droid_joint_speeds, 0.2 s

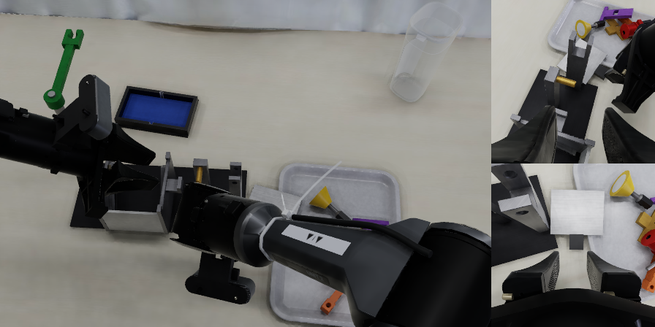R joints 44 115 -73 -28 55 -91, 261 -27 65, 33 -20 -92, -25 -96 12, 32. L joints -5 93 -49 -64 55 109, 298 113 169, 16 -75 -65, -96 -28 8, 34. Camera -15 -45 743, 50 4 -86, 8 -100 0

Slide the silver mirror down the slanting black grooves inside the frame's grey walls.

[-0.11, 0.13, 0.13, -0.15, -0.28, 0.10, 0.68, 0.00, 0.00, 0.00, 0.00, 0.00, 0.00, 0.67]
